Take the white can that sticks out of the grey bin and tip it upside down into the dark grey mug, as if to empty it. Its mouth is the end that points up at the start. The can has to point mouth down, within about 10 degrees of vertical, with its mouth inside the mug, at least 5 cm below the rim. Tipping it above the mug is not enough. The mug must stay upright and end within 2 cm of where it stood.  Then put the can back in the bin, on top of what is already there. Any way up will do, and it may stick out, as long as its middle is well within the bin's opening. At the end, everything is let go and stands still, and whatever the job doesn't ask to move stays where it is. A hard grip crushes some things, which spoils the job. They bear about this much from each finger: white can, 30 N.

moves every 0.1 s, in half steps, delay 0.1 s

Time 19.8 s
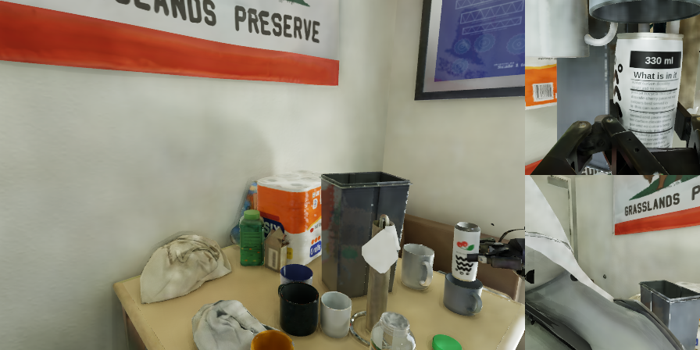C513 R634601437404514523477500403052e664501353

R499502504
R498502502
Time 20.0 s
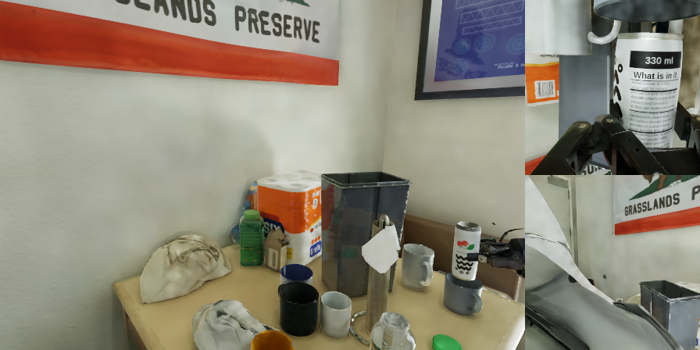C513 R635601438404513524476501403052e665501353

R498504502
R500504500
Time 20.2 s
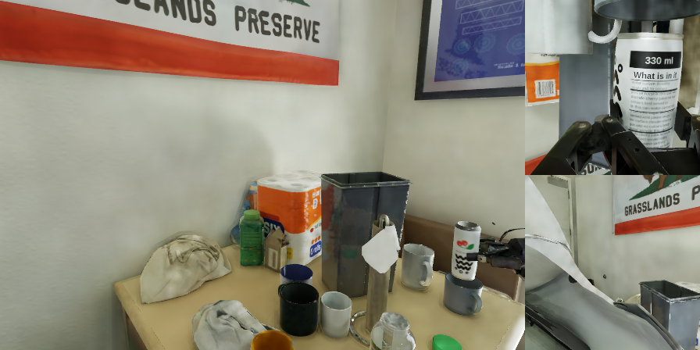C513 R634601438404513524476501403052e665501353

R500504500
hold
hold
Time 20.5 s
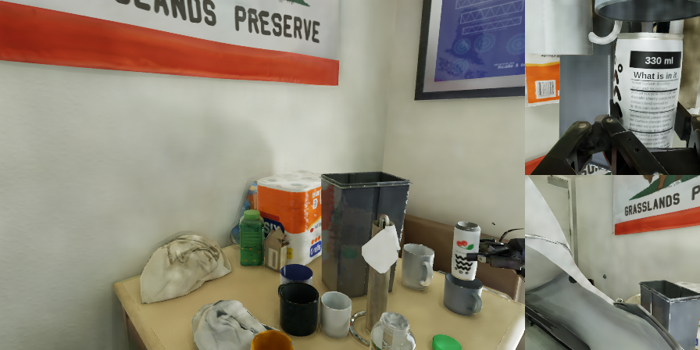C513 R634601438404513524476501403052e665501353

hold
hold
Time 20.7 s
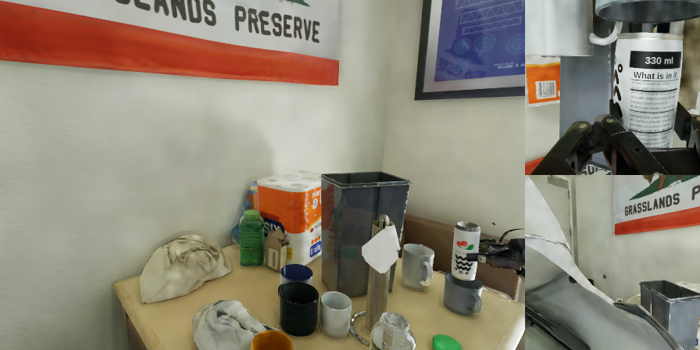C513 R635601438404513524475501403052e665501353

hold
R502520500
R506542501
R506558501
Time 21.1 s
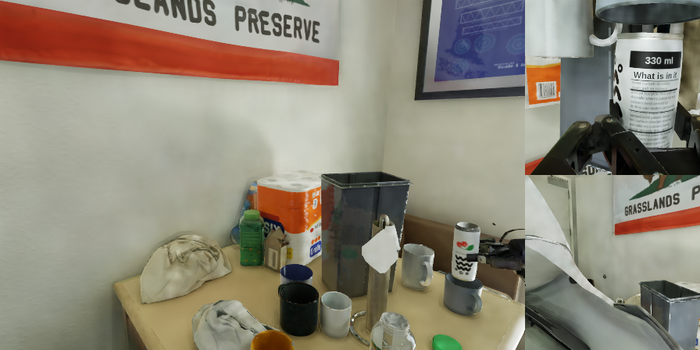C513 R635602438404514525475500403052e665502353

R507564504
R507560508
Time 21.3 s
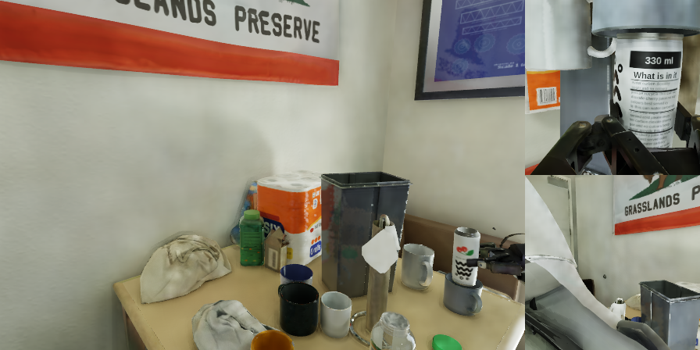C513 R635606437404514525475499403052e665504355

R506540509
R508530510
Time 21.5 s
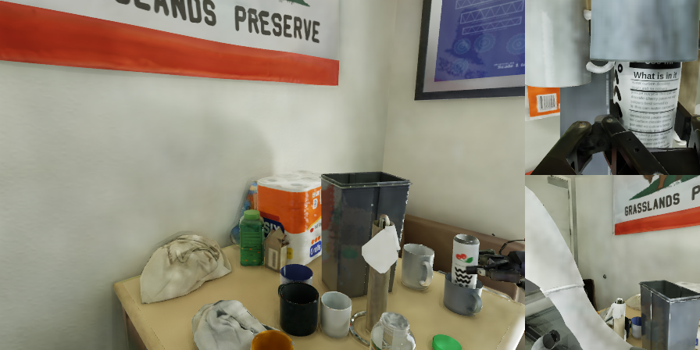C513 R635611437404515524475499403052e665507356

R508522510
R510518510
